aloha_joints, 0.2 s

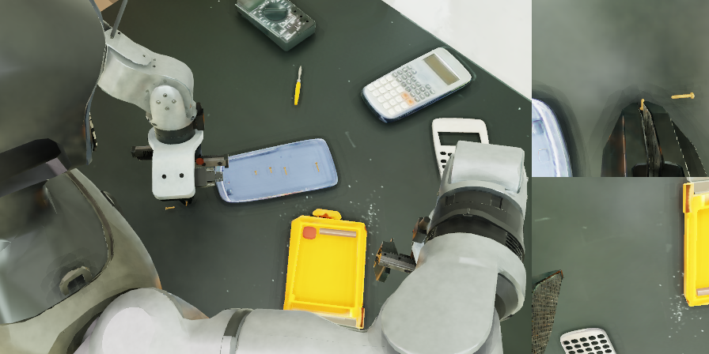R joints -115 -70 109 8 -79 -76 -13, 261 -222 110, -1 -1 -100, -50 86 0, 81. L joints -68 66 -85 -29 -9 22 -57, 163 79 11, -21 -27 -94, -78 63 -1, 1. Camera 9 -247 695, 33 35 -88, 73 -68 0
[-1.185, 1.145, -1.475, -0.507, -0.155, 0.376, -0.995, 0.01, -2.004, -1.218, 1.911, 0.138, -1.370, -1.322, -0.232, 0.99]

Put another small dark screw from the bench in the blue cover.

[-1.196, 1.152, -1.468, -0.516, -0.168, 0.382, -1.015, 0.00, -2.004, -1.218, 1.911, 0.138, -1.370, -1.322, -0.232, 1.00]
